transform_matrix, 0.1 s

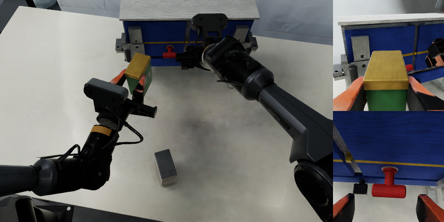R 466 -44 182, 65 12 -75, 17 -98 0, 69. L 335 119 228, 98 -19 -6, -19 -98 -1, 40. Camera 6 -3 704, 47 6 -88, 14 -99 1
right matrix: 0.738 0.173 0.652 0.466 0.127 -0.985 0.118 -0.044 0.662 -0.004 -0.749 0.182; gripper: 0.069
left matrix: 0.053 -0.190 0.980 0.335 -0.024 -0.982 -0.189 0.119 0.998 -0.014 -0.057 0.228; gripper: 0.040

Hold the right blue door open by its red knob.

right matrix: 0.740 0.160 0.653 0.483 0.108 -0.987 0.119 -0.041 0.664 -0.017 -0.748 0.169; gripper: 0.070
left matrix: 0.048 -0.199 0.979 0.335 -0.035 -0.980 -0.198 0.117 0.998 -0.025 -0.054 0.229; gripper: 0.024
